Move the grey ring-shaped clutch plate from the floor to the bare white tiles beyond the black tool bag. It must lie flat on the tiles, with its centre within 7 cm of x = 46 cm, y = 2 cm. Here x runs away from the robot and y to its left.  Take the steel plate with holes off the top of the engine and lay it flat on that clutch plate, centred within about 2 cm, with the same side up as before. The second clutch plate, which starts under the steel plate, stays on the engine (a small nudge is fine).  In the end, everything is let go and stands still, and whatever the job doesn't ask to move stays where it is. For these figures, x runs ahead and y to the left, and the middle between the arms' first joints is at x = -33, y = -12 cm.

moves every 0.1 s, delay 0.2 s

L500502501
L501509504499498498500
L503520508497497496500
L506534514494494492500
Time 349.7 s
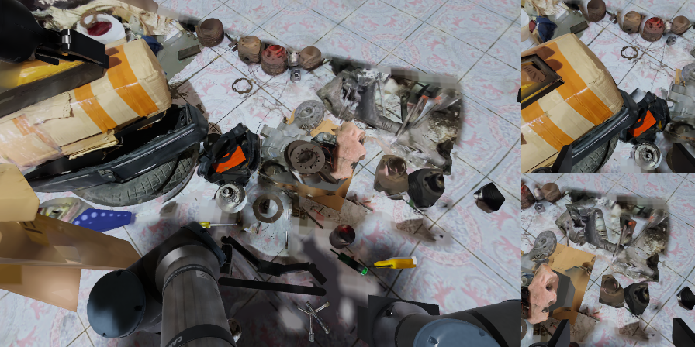C568 R598588311508589545599499485088 L419583336504588548599503486087

L511549518492492490500
L516565521489489487500
L523579522486487486500
L531593521483485485500
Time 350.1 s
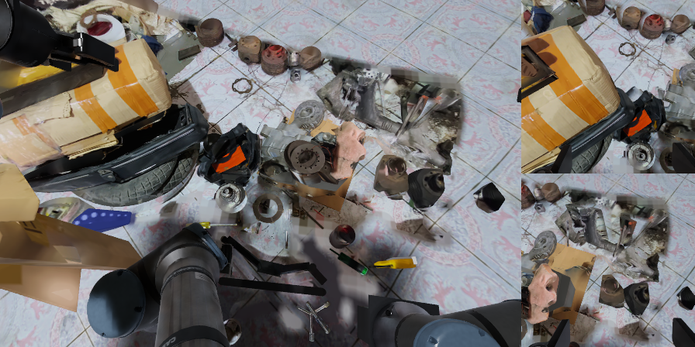C568 R598588311508589545599499485088 L420589338506589546599498489087

L539605517481483485500
L547615511479481485500
L555623502477479486500
L544596498481483490500
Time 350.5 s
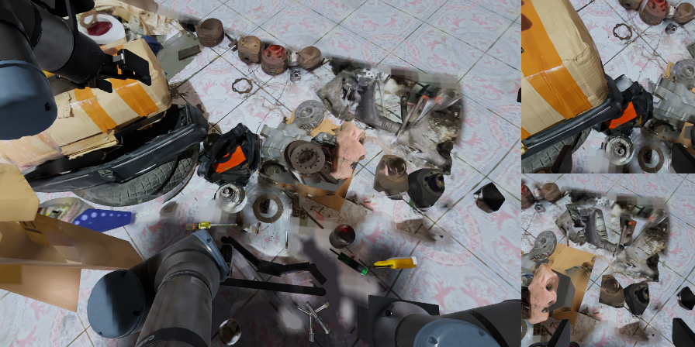C568 R598588311508589545599499485088 L425608344513592536599486501087

L549599488480483492500
L553602478479482494500
L559612465476480496500
L548590469481484497500
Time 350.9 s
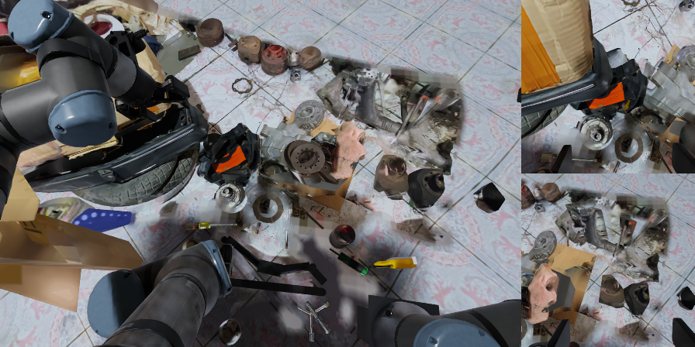C568 R598588311508589545599499485088 L438637344519596520595477522087

L550592458480483499500
L550592448479482501500
L551596435478481503500
L540575446483485503500
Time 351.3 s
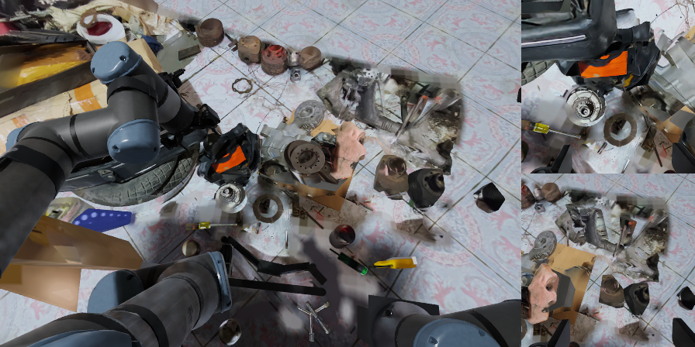C568 R598588311508589545599499485088 L451661337520598506590479539087

L537573438483485505500
L533569433483485506500
L530568426483485508500
L527565423483485509500
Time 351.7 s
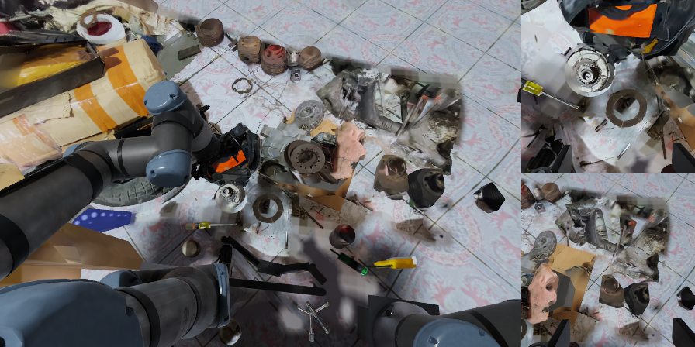C568 R598588311508589545599499485088 L461681323517598493583489554087

L522557425485486509500
L516547432487488509500
L511537443490490508500
L507526458493493506500
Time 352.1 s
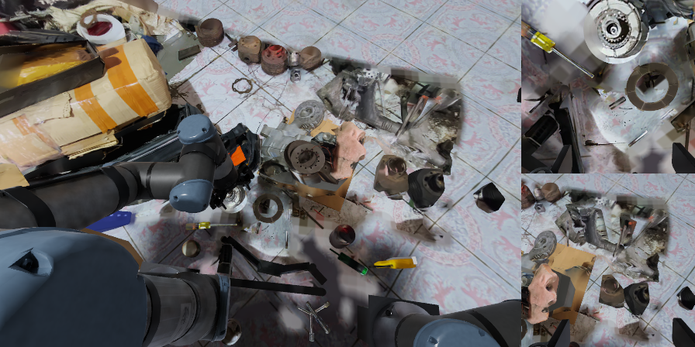C568 R598588311508589545599499485088 L468695308513598483577501564087

L504516472496496504500
L502509484498498502500
L501505491
L500503496
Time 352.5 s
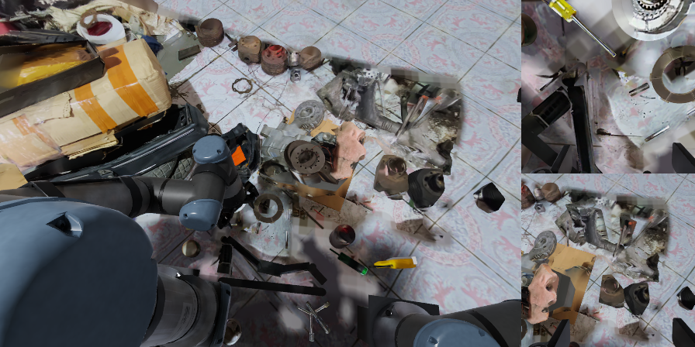C568 R598588311508589545599499485088 L470703294509597476572511569087

L500502498
hold
hold
hold
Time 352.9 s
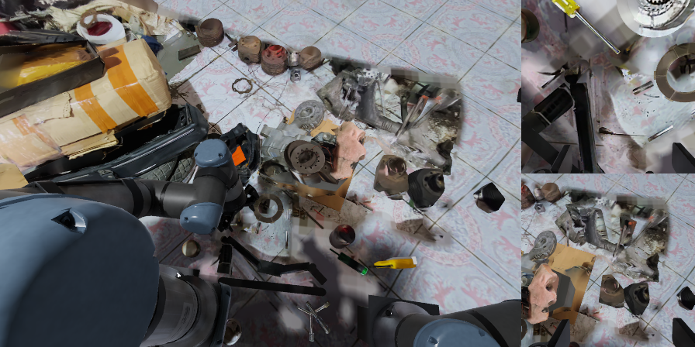C568 R598588311508589545599499485088 L470704293508597475571512569087

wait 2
L500502502
L502508508501501501500
L504517516504503502500
L507529526506504502500
L509541533509506503500
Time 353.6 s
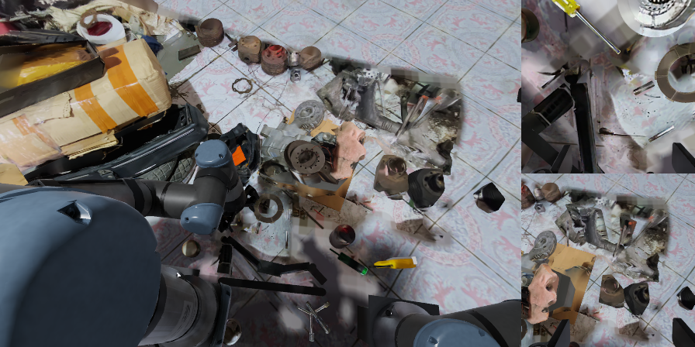C568 R598588311508589545599499485088 L470705293508597475571512569087

L512553537511508503500
L514562538513509503500
L515568535513509503500
L516570530514509503500
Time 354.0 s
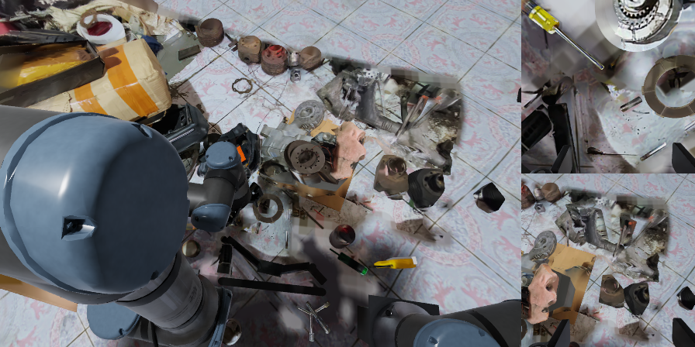C568 R598588311508589545599499485088 L472714300505598481574509566087

L515569523513509502500
L514563516512508502500
L511554510510507501500
L508540506508505501500
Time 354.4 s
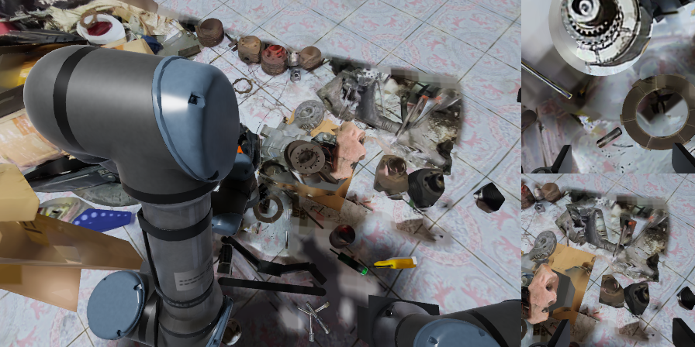C568 R598588311508589545599499485088 L475728307502600491578505562087

L505526503505503501500
L503515502503502501500
L502508501
L501504501
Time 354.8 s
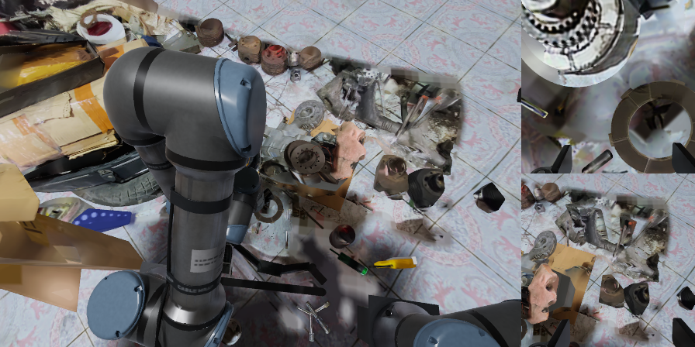C568 R598588311508589545599499485088 L478741309500600499582501558087

L501502501
hold
hold
hold
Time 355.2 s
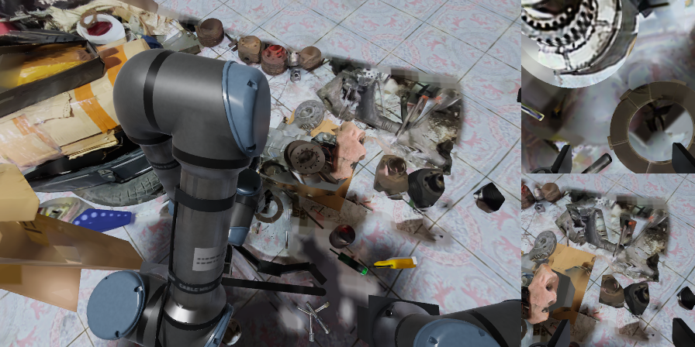C568 R598588311508589545599499485088 L478742309500600500582501557087

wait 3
L500503500500500499460
L500507500500500499460
L500510499500500499460
L500511499
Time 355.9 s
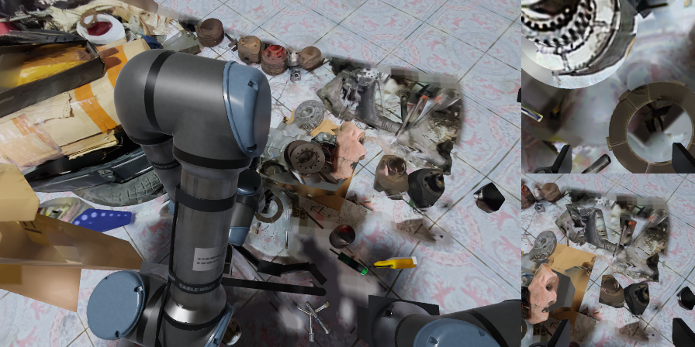C568 R598588311508589545599499485088 L479743309500600500582500557087

L500511499500500500462
L500511500500500500476
L500510500500500500490
L500509500500500500493
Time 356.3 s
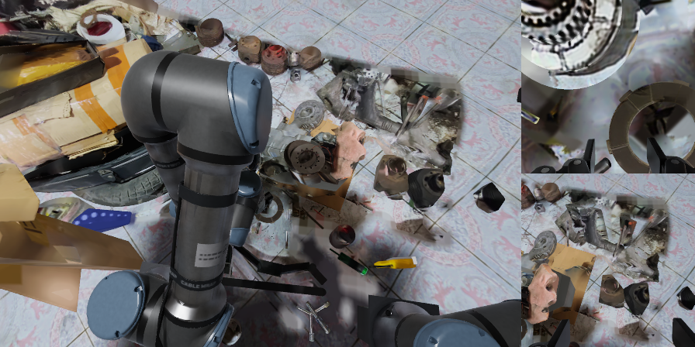C568 R598588311508589545599499485088 L479745309500600500582500557048

L500508500
L500507500
L500507500
L500506500
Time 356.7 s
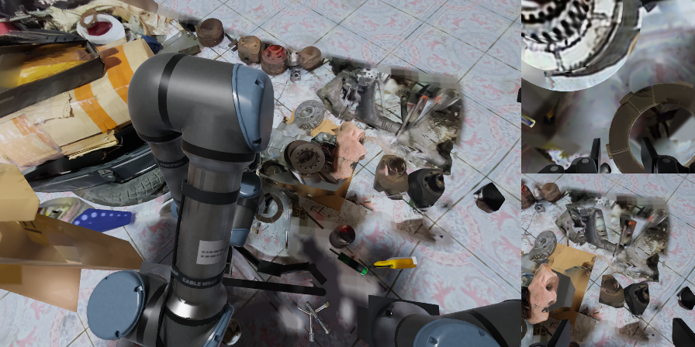C568 R598588311508589545599499485088 L479747309500600500582500557039

L500506500
L500505499
L500505499
L500504499
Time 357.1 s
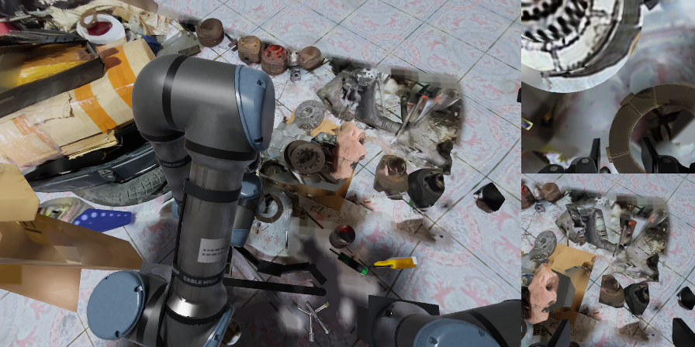C568 R598588311508589545599499485088 L479748309500600500582500557039

L500504500
L500504500
L500503500
L500504500
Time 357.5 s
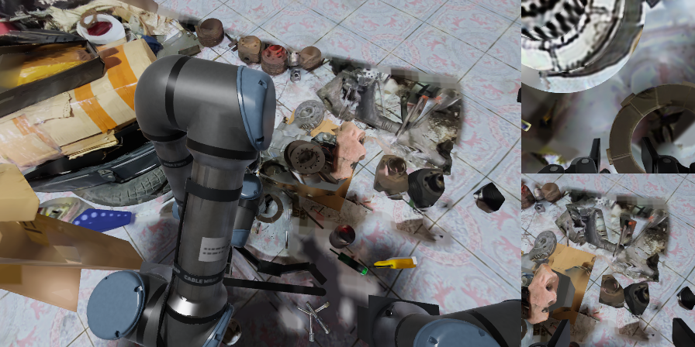C568 R598588311508589545599499485088 L479750309500600500582500557039

L500504500
L500504500
L500504500
L500504500
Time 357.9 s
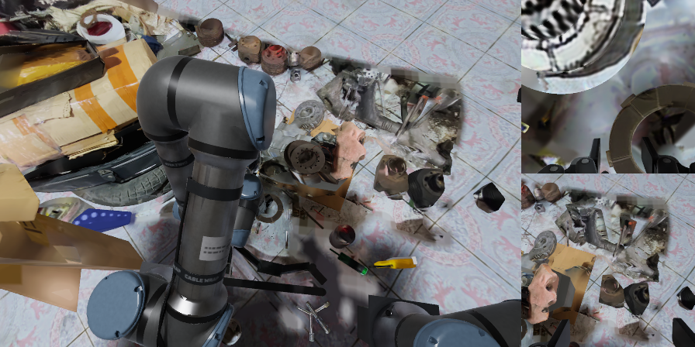C568 R598588311508589545599499485088 L479751309500600500582500557039

L500503500
hold
hold
hold
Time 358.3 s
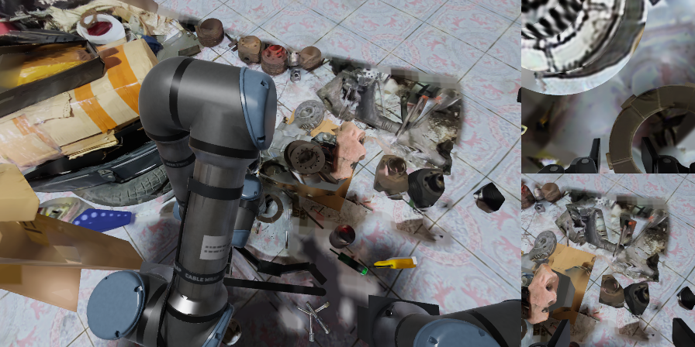C568 R598588311508589545599499485088 L479751309500600500582500557039

hold
hold
L500500500500500500460
L500500500500500500460
L500500500500500500460
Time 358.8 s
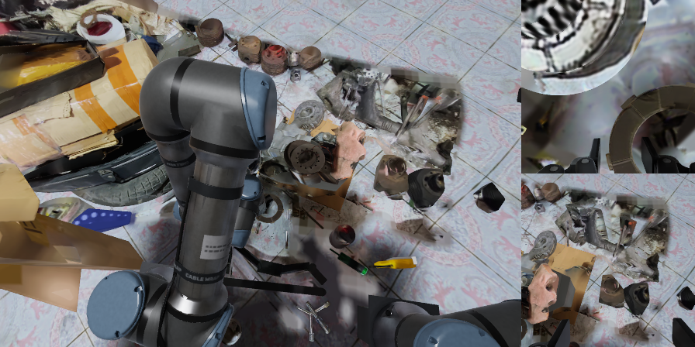C568 R598588311508589545599499485088 L479752309500600500582500557039

hold
L500500500500500500469
L500500500500500500480
L500500500500500500480
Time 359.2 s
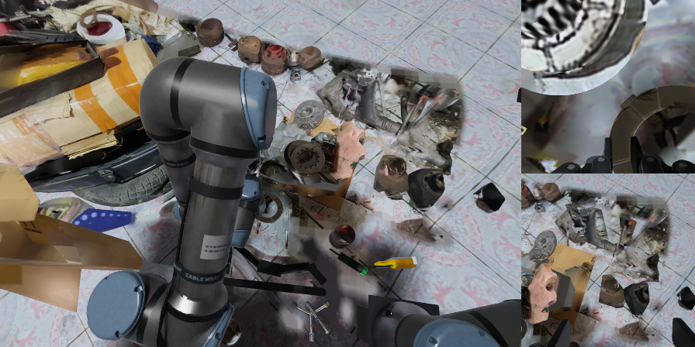C568 R598588311508589545599499485088 L479752309500600500582500557019

L500500500500500500480
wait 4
L500496500
L500493500
L500487500
L500482500
L500479500
L499476499
L499475499
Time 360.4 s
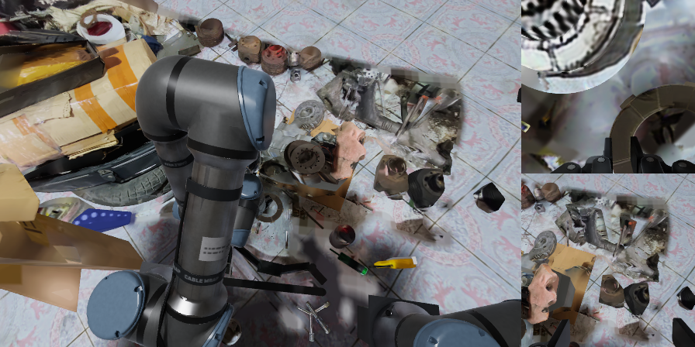C568 R598588311508589545599499485088 L479749309500600500582500557019

L498475499
L498474499
L497475499
L497475499
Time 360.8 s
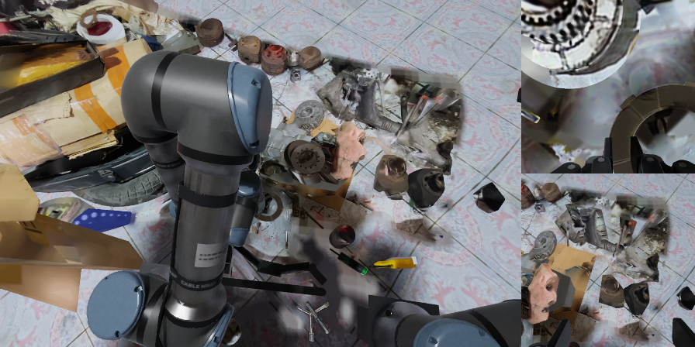C568 R598588311508589545599499485088 L478744309500600500582500557019

L496475499
L496475498
L496474498
L496474498
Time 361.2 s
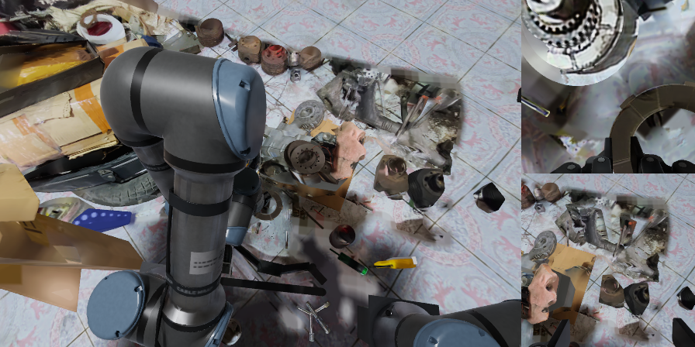C568 R598588311508589545599499485088 L478738309500600500582500557019

L496474498
L497477499
L497477499
L497477499
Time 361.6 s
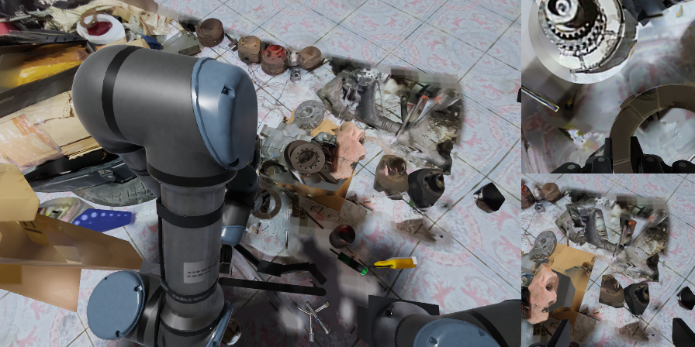C568 R598588311508589545599499485088 L477732308500600500582500557019

L496476498
L496475498
L496477498
L497482499
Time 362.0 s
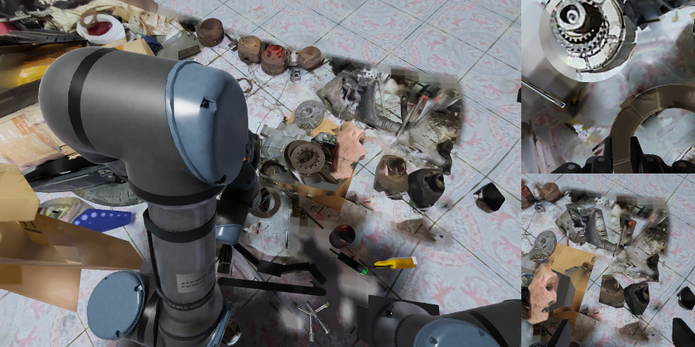C568 R598588311508589545599499485088 L476727308500600500582500557019

L498488499
L499493500
L499496500
L499498500
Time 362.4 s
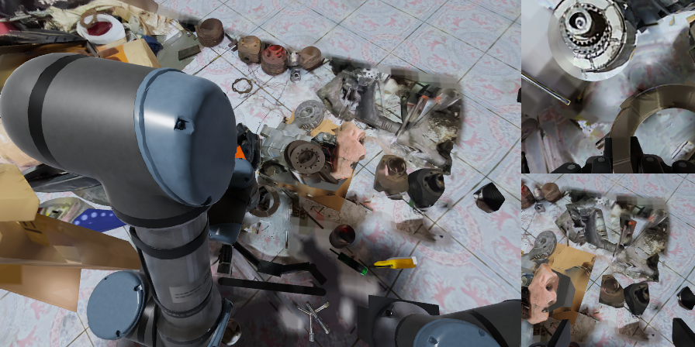C568 R598588311508589545599499485088 L476722308500600500582500557019

hold
hold
hold
hold
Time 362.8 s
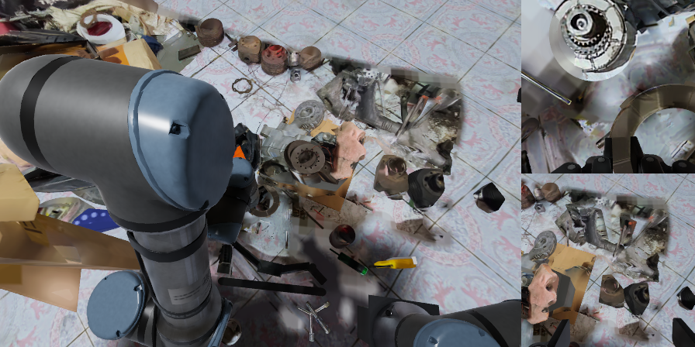C568 R598588311508589545599499485088 L475722308500600500582500557019

hold
L500496503501498501490
L498485512502492501490
L494467523504484503490
L491446535507475504490
L486425542509467504490
L481408543512461505490
L477397539513458504490
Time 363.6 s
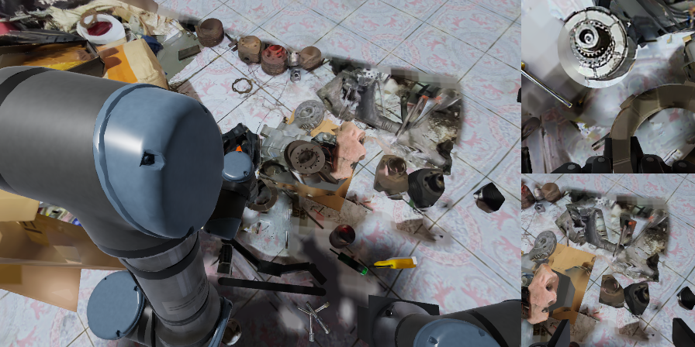C568 R598588311508589545599499485088 L474717311499600502577500564019

L476396531513459503490
L477405521512463502490
L481425513510471502490
L487449507507481501490
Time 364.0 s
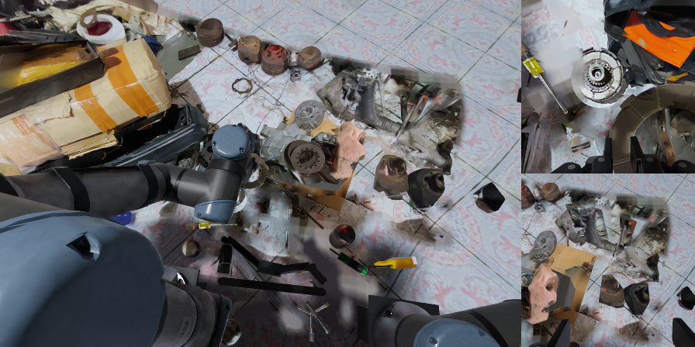C568 R598588311508589545599499485088 L469692322492599511550494587019

L492469503504489501490
L496484502502494500490
L498492501501497500490
L499496501
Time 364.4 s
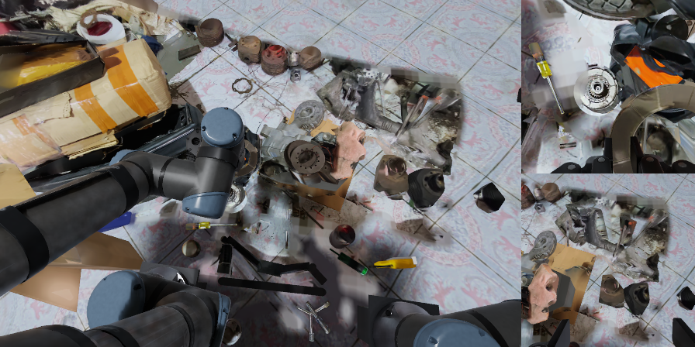C568 R598588311508589545599499485088 L466678324488598515533489594019

L500498501
hold
hold
hold
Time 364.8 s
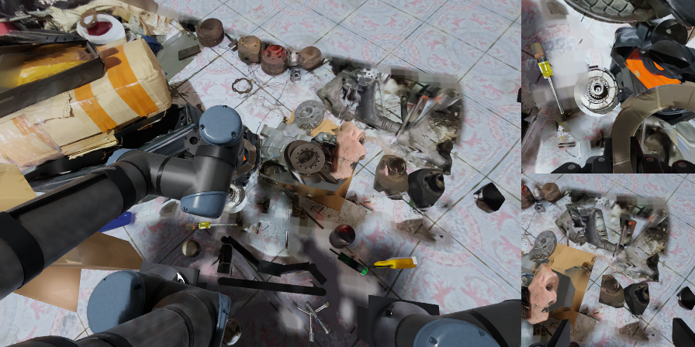C568 R598588311508589545599499485088 L465677324488598516531489594019

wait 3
L501500503
L504500512500499499490
L508499527499496499490
L514499545499494498490
L519500563498491497490
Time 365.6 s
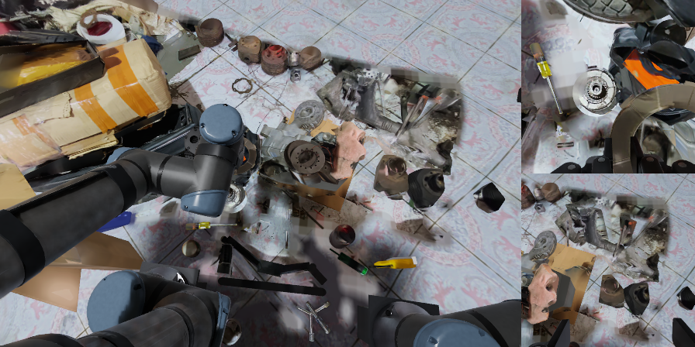C568 R598588311508589545599499485088 L466676325488598516530488595019

L525504581498488496490
L529511597498486495490
L533519610498484495490
L536530620497482495490
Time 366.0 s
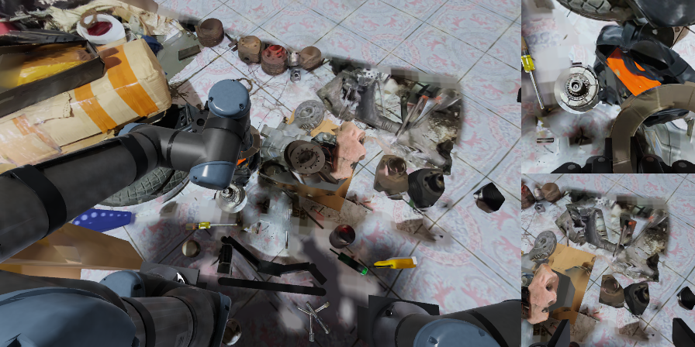C568 R598588311508589545599499485088 L470676339489598514524489596019

L528527594498486496490
L529537597497485496490
L530548600497484495490
L532563608497482495490
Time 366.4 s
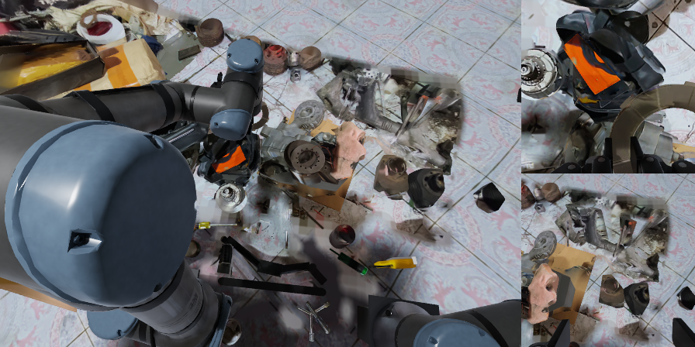C568 R598588311508589545599499485088 L478681365492599511511490599019

L525554586497485496490
L526564587497484496490
L525574584497483496490
L526586586496482496490
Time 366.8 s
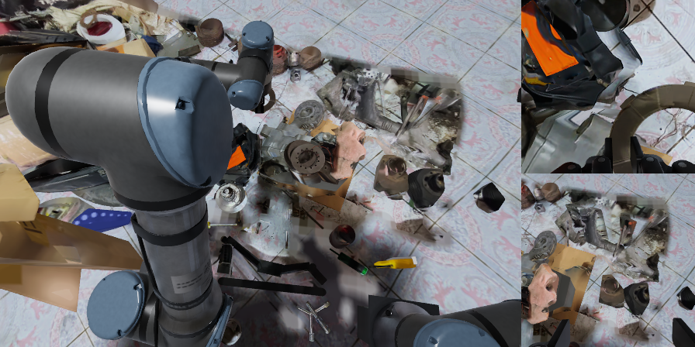C568 R598588311508589545599499485088 L485693389494599508497492600019

L525596583496481496490
L519577562497486497490
L517579554497486497490
L515578546497487497490
